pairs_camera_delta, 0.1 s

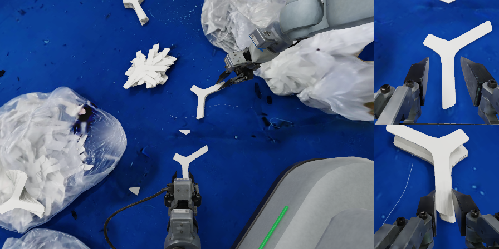R 104 -126 769, -54 41 73, -41 -89 20, 19. L -12 141 690, -1 -48 88, 100 -2 0, 35. Camera 758, 0 -22 -98

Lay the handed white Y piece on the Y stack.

R: position x=+7 y=-4 z=+12 rotation rx=+0.0 ry=+0.0 rz=-0.2 grip=-7 | L: position x=+5 y=+6 z=+6 rotation rx=+0.0 ry=-0.1 rz=-0.5 grip=+1
